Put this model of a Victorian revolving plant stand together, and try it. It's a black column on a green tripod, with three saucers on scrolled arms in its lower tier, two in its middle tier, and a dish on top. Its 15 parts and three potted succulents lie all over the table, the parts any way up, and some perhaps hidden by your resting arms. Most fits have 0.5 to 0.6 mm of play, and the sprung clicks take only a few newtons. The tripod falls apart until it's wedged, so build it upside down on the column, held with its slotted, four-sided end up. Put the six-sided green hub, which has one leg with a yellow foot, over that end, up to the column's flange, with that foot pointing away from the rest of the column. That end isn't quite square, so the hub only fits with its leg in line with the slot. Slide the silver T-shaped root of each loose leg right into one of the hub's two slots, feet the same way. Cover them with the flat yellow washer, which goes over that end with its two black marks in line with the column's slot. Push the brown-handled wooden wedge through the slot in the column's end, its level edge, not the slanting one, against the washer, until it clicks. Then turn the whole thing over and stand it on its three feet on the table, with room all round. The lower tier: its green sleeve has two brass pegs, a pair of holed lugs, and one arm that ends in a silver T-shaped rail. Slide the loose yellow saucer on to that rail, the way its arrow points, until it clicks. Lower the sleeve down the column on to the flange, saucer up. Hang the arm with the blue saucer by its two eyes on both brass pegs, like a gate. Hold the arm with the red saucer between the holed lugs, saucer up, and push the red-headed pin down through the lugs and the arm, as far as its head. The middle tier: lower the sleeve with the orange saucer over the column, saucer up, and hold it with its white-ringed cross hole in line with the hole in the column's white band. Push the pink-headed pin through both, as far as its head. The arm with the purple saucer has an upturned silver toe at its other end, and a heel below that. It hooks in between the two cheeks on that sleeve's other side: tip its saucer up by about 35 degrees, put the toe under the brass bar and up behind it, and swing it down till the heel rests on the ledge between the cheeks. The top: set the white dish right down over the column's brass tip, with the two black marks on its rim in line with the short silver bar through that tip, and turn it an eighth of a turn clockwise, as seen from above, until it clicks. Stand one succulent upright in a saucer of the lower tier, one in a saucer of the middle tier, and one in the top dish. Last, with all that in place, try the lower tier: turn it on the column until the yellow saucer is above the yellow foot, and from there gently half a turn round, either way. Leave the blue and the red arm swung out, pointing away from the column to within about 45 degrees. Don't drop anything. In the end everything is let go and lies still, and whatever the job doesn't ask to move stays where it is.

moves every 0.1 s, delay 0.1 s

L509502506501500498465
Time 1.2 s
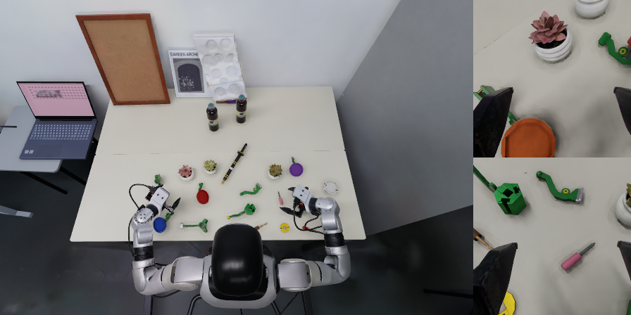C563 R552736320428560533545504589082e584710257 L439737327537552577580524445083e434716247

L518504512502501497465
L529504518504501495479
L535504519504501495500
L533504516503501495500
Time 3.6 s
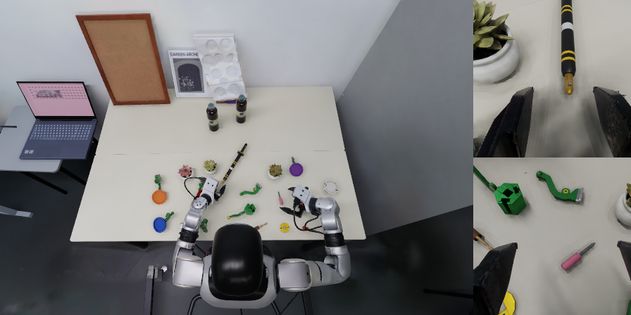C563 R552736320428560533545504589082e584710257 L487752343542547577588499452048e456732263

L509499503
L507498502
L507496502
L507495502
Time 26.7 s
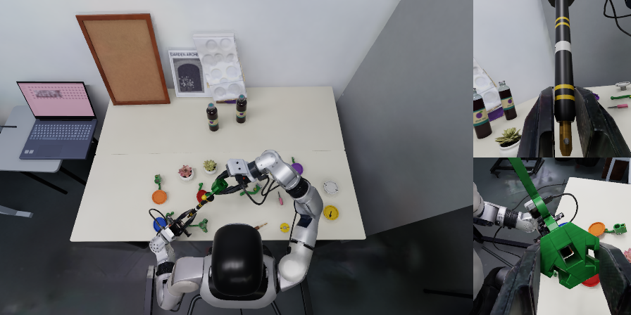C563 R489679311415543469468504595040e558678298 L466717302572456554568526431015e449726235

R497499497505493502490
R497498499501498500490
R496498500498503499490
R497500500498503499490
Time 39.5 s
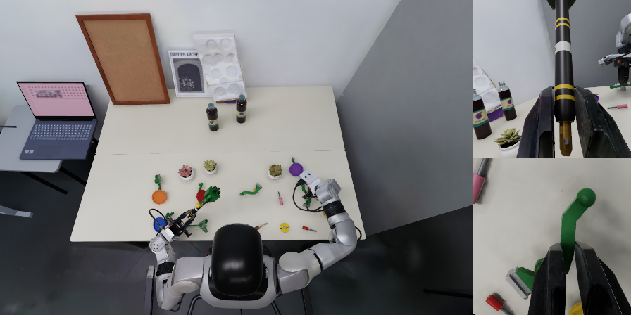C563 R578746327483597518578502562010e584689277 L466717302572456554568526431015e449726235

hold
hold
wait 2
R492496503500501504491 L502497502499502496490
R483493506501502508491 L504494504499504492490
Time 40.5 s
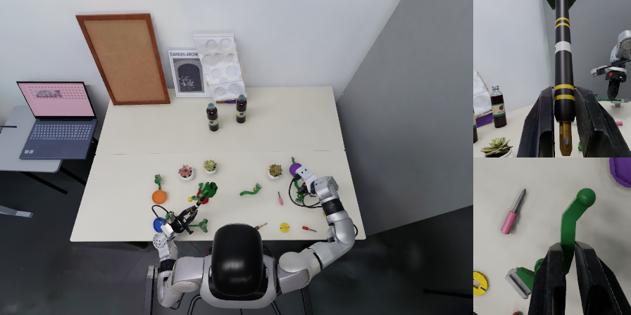C563 R568741331468592522578513561010e583689278 L468714304568448551566514426015e449727238

R469485510502503516491 L508488508497509486490
R471486510501503515491 L507489507497508487490
R470484510501503515491 L507490509495509488490
R468482511502503517491 L508491511493510489490
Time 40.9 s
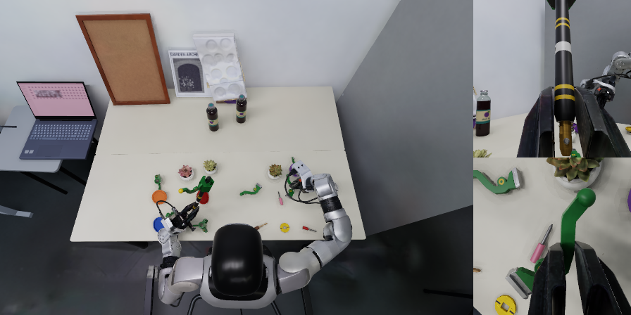C563 R558736335453584526578526558010e581691281 L469711307564440549560499420015e448728240

R472484510502502515491 L508491511494510491490
R471482511502502516491 L511492512492510492490
R469481511501503517491 L513492514490511493490
R470482509501502515491 L513493512491510494490
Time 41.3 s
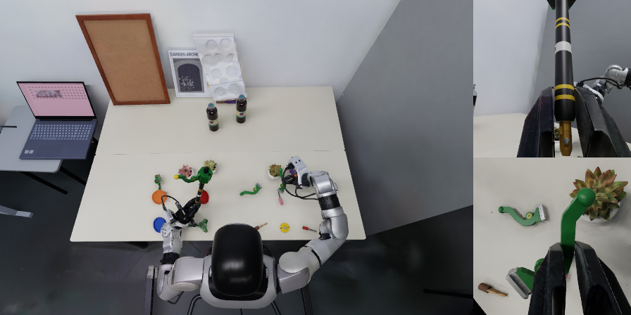C563 R549731339441575529574536556010e579692283 L471709312563440549553486416015e447728243

R471480509501502516491 L514504517490511496490
R468477510501502517491 L515513524489511497490
R471480509501501516491 L512516523490509498490
R472478509501501516491 L507511512493505499490
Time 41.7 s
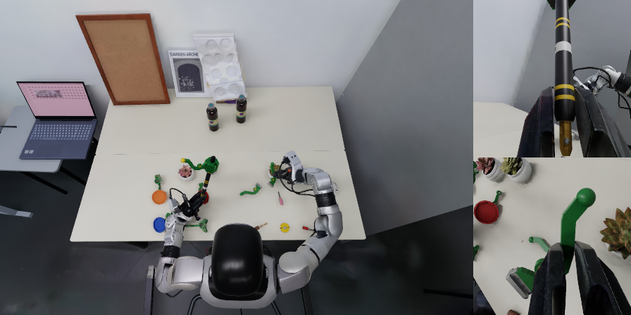C563 R539725342429562533568549555010e576694286 L476711318566443549541473413015e445727248

R470476510501501517491 L503504503498503500490
R472478508501501516491 L503498500
R472478507501501516491 L502497500
R471474508501501518491 L502496500
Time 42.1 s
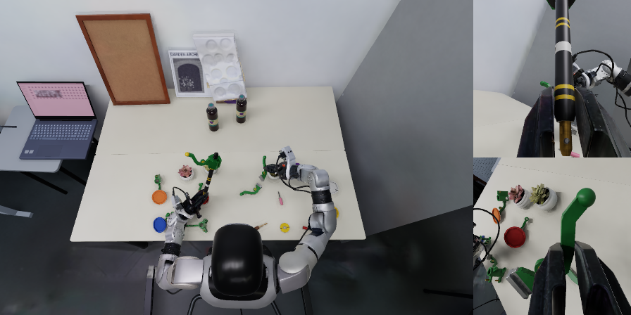C563 R530718346420548535559559554010e573696289 L477714320567446551539468414015e445728250

R474478507501501516491 L502495500
R474475508501501516491 L501497500
R470471509501501518491 L501498499
R472475507500500516491
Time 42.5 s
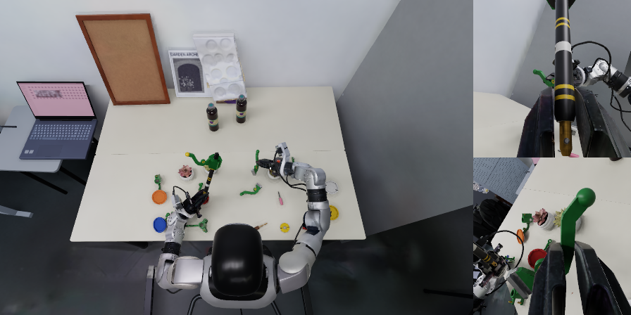C563 R521711349413532537549569553010e569698291 L477713320568445549538469413015e445728251

R473473507501500516491
R472469507501501517491
R473473505500500516491
R475469506500501516491
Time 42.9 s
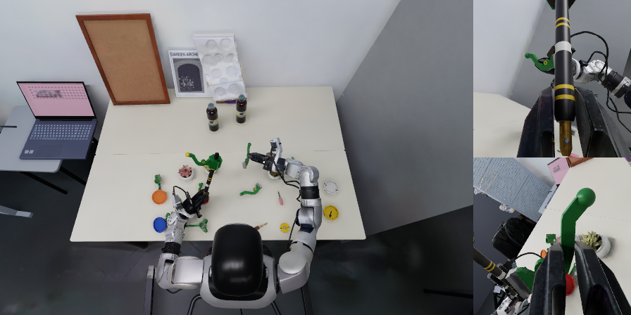C563 R511702353409513539534578552010e563700294 L477713320568445549538469413015e445728251

R472468506500501517491
R474470504501500516491
R475468504500501516491
R476468504500501515491
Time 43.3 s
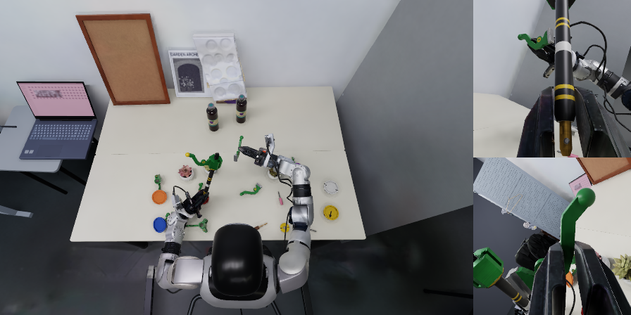C563 R504695355409499541523583551010e558702295 L477713320568445549538469413015e445728251

R475468502500500515491
R484478502501500510491
R484482497501498508491
R485484494501498508491
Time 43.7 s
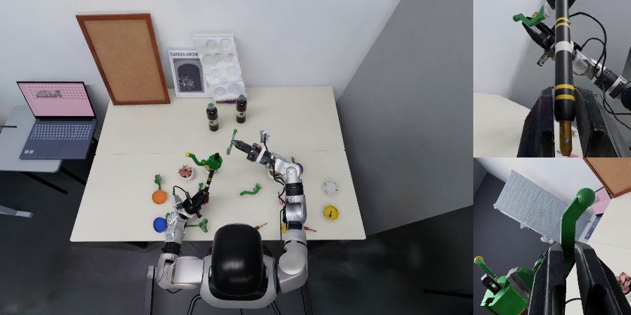C563 R498687357411486543511586551010e553702297 L477713320568445549538469413015e445728251

R482484491501497508491e485506500
R485484491501497507491
R488488493501498504491
R489492494501498503491
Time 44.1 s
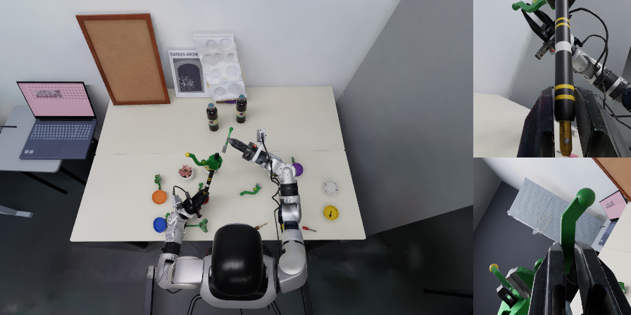C563 R495683357412478543503587550010e549704297 L477713320568445549538469413015e445728251

R488492492502498504491
R488491493502498504491
R488490493502498504491
R490492493501498503491
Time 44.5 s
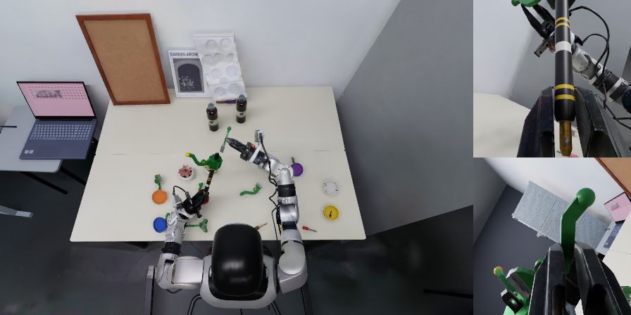C563 R493681356413475543500587550010e548705297 L477713320568445549538469413015e445728251

R492492493502498502491
R493494494502497501491
R493496494501497500491
R493497494
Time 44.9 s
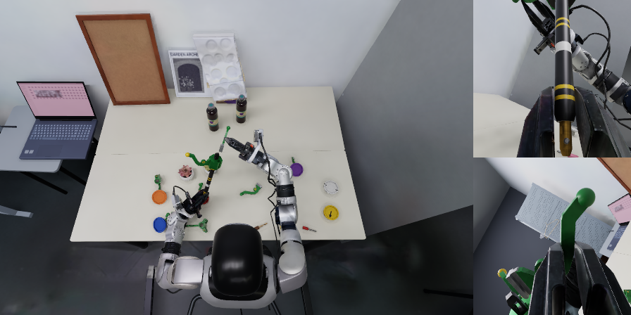C563 R492680356414473543498586550010e547705297 L477713320568445549538469413015e445728251

R493497494
R494497494
R495497496
R497497497
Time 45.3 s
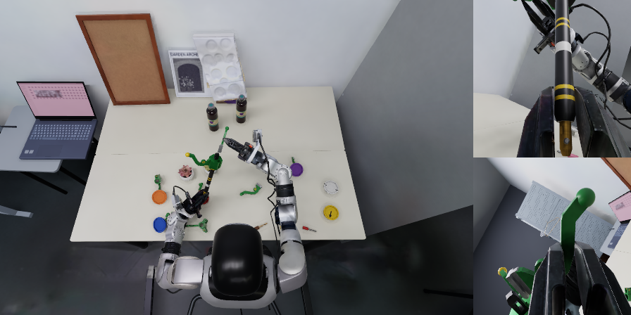C563 R491680355413473541498586551010e547705297 L477713320568445549538469413015e445728251

R498499499
hold
hold
hold
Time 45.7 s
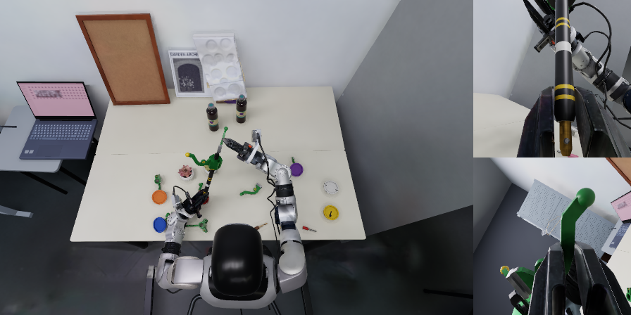C563 R490679354413473540497586551010e547705297 L477713320568445549538469413015e445728251

hold
R500502500
R499504499500501501491
R498505498
R498506498
R499506499
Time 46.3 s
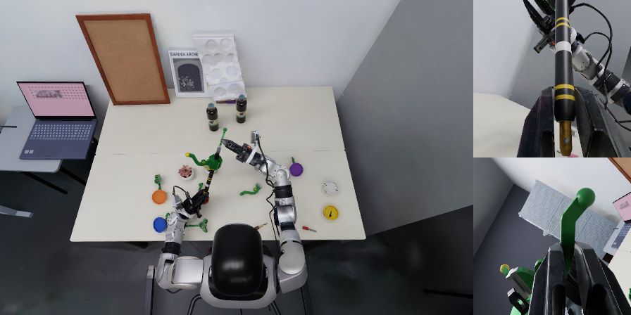C563 R490680354413471540496586551010e546706296 L477713320568445549538469413015e445728251

R500507499
R500506500
R500505500
R500504499
